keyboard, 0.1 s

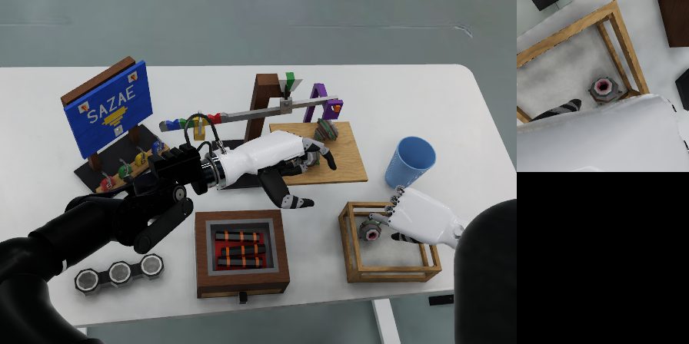R 349 827 385, -41 91 5, -82 -39 41, 55, tips -45 112 187, -44 184 202, -49 123 148, -68 130 137, -88 137 128. L 179 647 366, 87 25 -43, 49 -36 79, 59, tips 35 101 189, 37 192 199, 43 125 148, 65 130 140, 85 134 133. Camera 850, 11 86 51, 99 -13 0

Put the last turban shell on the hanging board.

R> a1 f4 x2 L> z4
